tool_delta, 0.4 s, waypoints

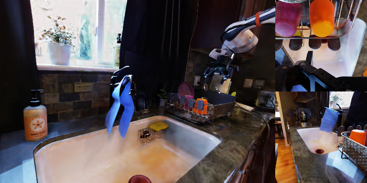R 454 56 789, -42 86 -29, 55 -2 -84, 88. Camera 516, 1 18 98, 100 -8 0

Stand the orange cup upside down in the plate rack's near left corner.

done
